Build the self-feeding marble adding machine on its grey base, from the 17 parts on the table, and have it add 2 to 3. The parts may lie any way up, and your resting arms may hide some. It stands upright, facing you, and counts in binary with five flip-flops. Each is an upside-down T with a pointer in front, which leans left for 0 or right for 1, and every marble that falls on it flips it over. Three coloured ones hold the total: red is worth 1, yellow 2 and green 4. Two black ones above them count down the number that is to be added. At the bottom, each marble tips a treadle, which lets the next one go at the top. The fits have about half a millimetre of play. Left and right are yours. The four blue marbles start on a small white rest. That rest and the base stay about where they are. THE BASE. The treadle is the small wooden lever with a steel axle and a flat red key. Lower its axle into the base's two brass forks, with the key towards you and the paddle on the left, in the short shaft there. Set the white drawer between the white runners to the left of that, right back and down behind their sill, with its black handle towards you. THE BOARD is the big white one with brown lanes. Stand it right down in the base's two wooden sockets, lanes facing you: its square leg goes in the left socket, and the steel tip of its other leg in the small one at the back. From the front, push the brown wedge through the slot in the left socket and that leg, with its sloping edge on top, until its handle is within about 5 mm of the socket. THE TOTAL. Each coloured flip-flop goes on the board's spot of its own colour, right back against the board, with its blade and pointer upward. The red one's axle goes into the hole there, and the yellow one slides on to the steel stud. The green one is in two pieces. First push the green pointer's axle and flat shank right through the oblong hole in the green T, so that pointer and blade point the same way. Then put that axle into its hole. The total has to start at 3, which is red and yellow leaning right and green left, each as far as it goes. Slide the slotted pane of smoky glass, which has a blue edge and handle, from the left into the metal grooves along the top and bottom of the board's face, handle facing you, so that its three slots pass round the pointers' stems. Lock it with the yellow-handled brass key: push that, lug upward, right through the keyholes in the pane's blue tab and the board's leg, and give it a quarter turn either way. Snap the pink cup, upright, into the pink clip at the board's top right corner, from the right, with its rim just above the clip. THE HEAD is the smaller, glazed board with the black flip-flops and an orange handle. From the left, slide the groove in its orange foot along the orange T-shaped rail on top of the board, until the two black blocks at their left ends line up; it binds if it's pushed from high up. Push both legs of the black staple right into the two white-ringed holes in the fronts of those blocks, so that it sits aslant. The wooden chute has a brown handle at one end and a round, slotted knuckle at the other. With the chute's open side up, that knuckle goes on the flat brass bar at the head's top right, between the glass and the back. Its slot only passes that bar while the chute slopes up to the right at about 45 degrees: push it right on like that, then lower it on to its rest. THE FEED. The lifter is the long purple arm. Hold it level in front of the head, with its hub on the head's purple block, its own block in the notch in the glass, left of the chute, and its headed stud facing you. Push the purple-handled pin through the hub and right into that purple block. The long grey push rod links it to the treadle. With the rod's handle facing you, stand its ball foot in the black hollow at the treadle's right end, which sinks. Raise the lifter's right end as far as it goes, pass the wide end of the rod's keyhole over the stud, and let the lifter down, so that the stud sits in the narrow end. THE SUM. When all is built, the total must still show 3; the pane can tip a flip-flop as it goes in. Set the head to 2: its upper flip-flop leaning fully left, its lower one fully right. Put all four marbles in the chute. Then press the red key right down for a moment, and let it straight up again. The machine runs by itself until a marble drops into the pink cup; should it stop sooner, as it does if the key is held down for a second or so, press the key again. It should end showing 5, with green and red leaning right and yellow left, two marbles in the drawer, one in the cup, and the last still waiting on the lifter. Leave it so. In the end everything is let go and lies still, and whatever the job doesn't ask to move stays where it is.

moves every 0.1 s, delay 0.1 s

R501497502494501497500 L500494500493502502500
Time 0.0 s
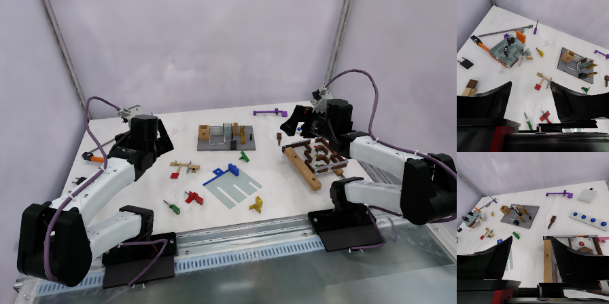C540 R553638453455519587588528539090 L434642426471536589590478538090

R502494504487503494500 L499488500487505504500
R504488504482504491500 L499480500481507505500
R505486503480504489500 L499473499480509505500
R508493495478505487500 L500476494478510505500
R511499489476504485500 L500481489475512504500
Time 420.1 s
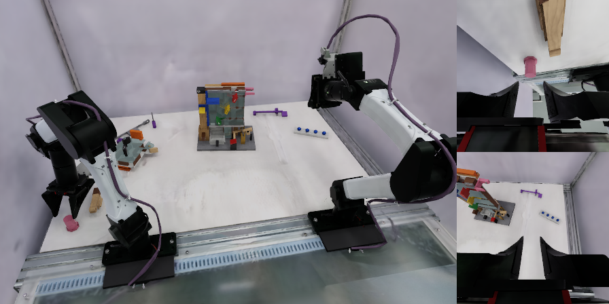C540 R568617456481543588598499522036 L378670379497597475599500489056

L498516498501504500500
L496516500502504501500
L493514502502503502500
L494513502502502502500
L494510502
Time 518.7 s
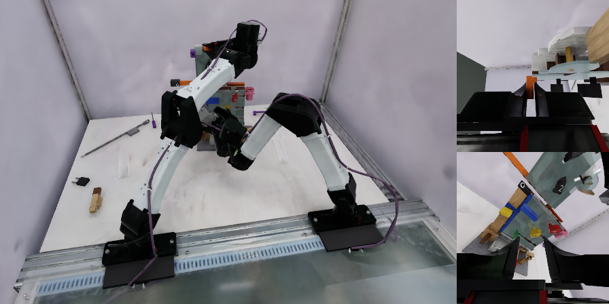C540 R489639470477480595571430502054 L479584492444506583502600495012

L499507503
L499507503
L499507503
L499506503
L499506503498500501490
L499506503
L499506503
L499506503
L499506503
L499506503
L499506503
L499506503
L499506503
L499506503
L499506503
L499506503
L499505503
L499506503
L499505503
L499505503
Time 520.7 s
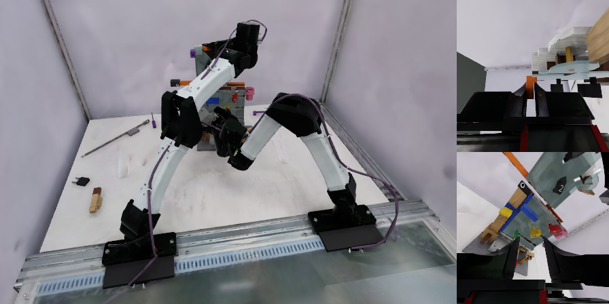C540 R489639470477480595571430502054 L478584492444506583503600495012

L499505503
L499506503
L499506503
L499505503
L499506503
L499506503
L499505503
L501506503
L504506503
L506506503
L508507503
L509507502
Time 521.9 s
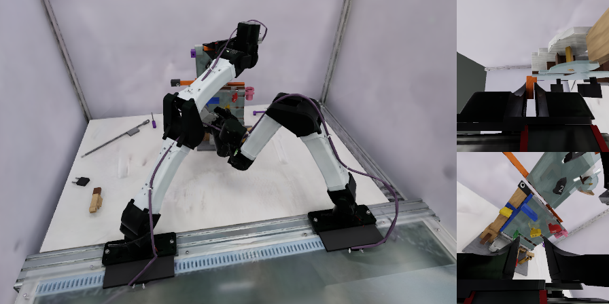C540 R489639470477480595571430502054 L479584492444506583503600495012

L511507502
L510507501
L508507501
L507507502
L507507502
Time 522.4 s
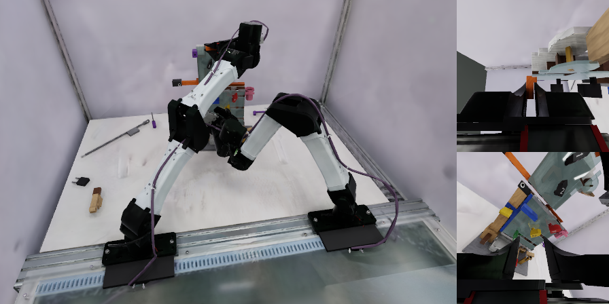C540 R489639470477480595571430502054 L480584492444505583503600495012

L507507502
L506507502
L507507502
L507507502
L501507502
L495506502
L490505502
L486505502
L482504503498501502490
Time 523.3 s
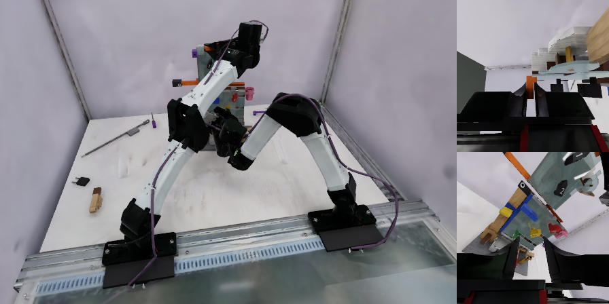C540 R489639470477480595571430502054 L480584492444506583504600496012

L480504505498501502490
L477503507497499503490
L475502507496498504490
L474500505496498504490
L473499504496498504490
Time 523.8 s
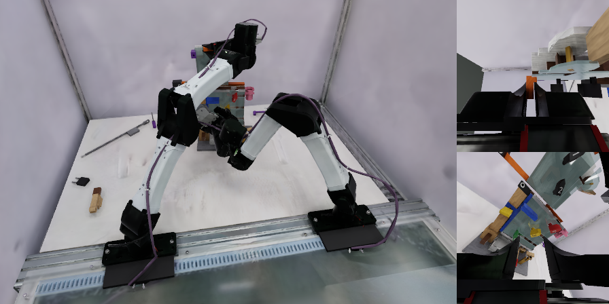C540 R489639470477480595571430502054 L478584493448506585506600497012

L471498504496497504490
L469497503497496503490
L468498503496495504490
L466501502495494505490
L466502501495492506490
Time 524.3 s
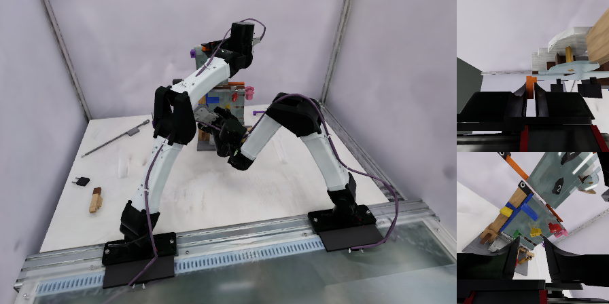C540 R489639470477480595571430502054 L478585494452507588507600496012

L466502500495492506490
L467501500495491506490
L467501500495491506490
L468501499495490506490
L467501499495490506490
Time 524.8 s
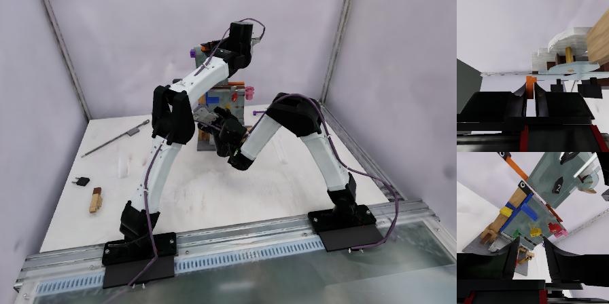C540 R489639470477480595571430502054 L477585495454507588507600495012

L467501499495490506490
L468501499495490506490
L468501499495490506490
L469496497496491507490
L470492495497491507490
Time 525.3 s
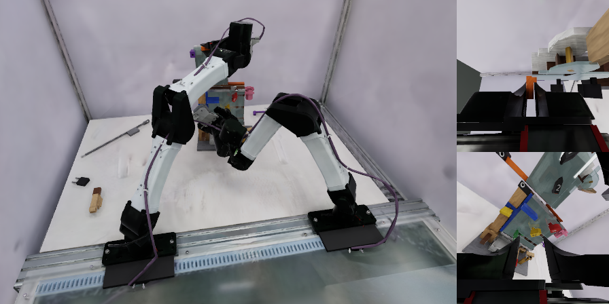C540 R489639470477480595571430502054 L477585495454508588508600495012

L470488494497491507490
L470484492498491507490
L470479491498491507490
L469475489499491507490
L469476484501491507490
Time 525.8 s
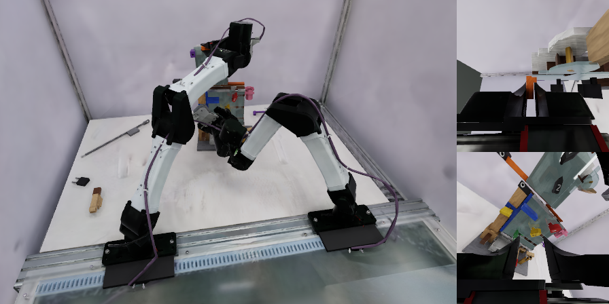C540 R489639470477480595571430502054 L477585495455508589507600495012

L468478479504490507490
L468478474505490507490
L468478472505490507490
L468477477504489507490
L468480480502489507490
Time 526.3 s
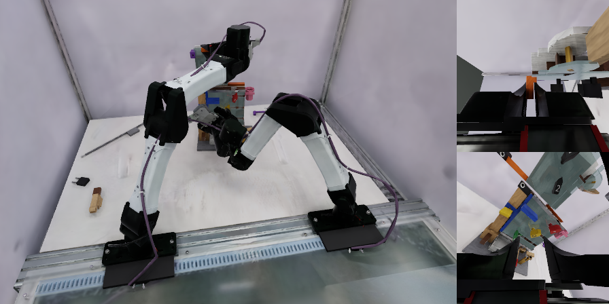C540 R489639470477480595571430502054 L477585492457503590507600500012

L468483482500488507490
L468485483499488507490
L468487483498488507490
L468490484498488507490
L469492484497488507490
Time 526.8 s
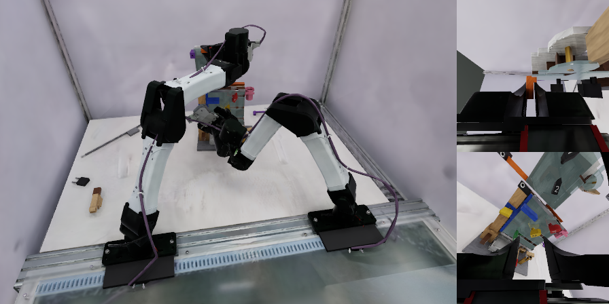C540 R489639470477480595571430502054 L477585491457500590507600503012

L469491485497488507490
L469491486496488507490
L469491486495488508490
L469491486495488508490
L469491486495488507490
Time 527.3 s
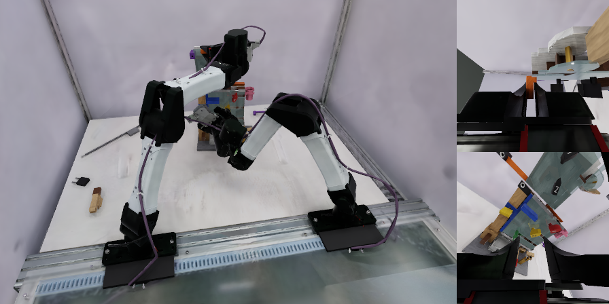C540 R489639470477480595571430502054 L477585491457499590507600505012

L470491486495488508490
L471490487495488507490
L472491488496488507490
L476492490497490505490
L484493492499492503490
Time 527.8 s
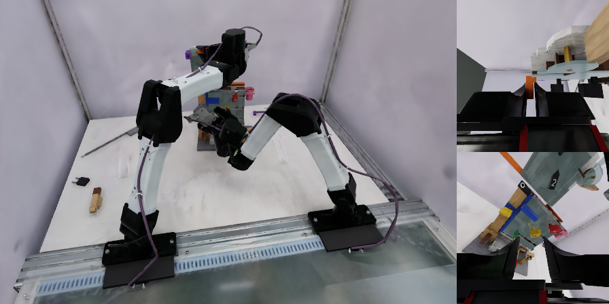C540 R489639470477480595571430502054 L471585489451500587500600500012

L492492494501496500490
L498489495504498498490
L499489496504499498490
L499490496504499497490
L500491497504500497490
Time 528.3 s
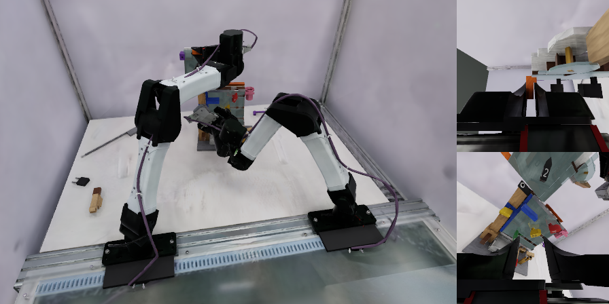C540 R489639470477480595571430502054 L469585488447501585497600497012

L502491498504501497490
L502491499504502497490
L503491499504502497490
L503492500504502497490
L502492500504502497490
L501492500504502497490
L501492500504502497490
L501492500504502497490
L501493500504502497490
L500493500504501497490
L503494498504501496490
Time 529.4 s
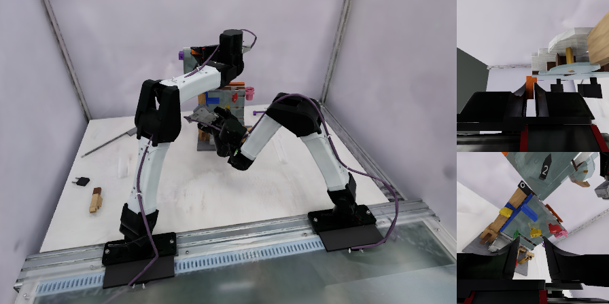C540 R489639470477480595571430502054 L469585488446500584497600497012

L505496497504500496490
L505497497503500497490
L505499496503500497490
L508501496503500497490
L509501496503500497490
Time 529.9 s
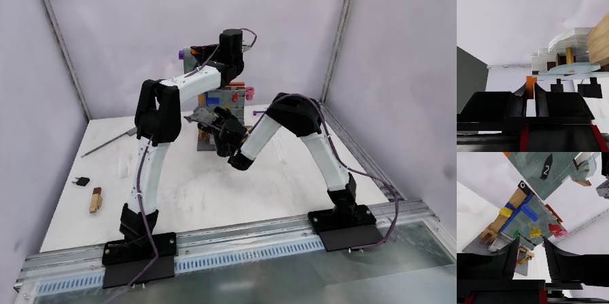C540 R489639470477480595571430502054 L469585488447500585498600499012

L507502496502500497490
L505503498
L503503499
L502503499
L502503499
L503503499
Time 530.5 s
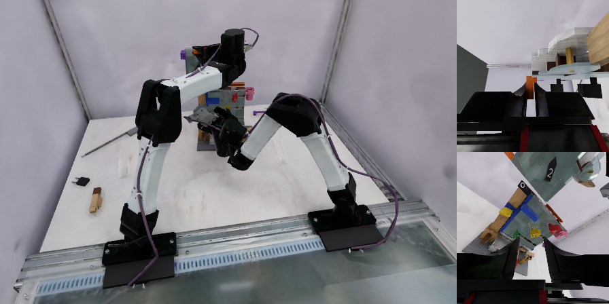C540 R489639470477480595571430502054 L470584487447499585499600501012

L503503500
L502503500
L501502501
L500502501
L500502501
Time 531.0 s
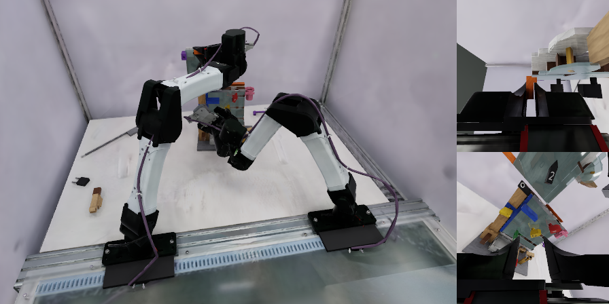C540 R489639470477480595571430502054 L471585486447499585501600502012

L500502501
L500502501
L500502501
L500502501
L500502501
hold
hold
L500502501
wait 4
L502502501
L504503501
L507503501
L509504501
L511504501
L513506502
L512508503
L510509504
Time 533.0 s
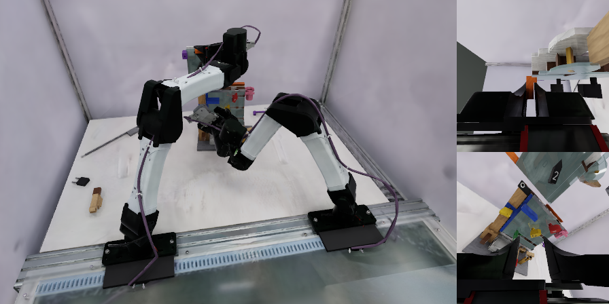C540 R489639470477480595571430502054 L472584486446499584502600503012

L508509504
L506507503
L506507503
L506506503
L506506503
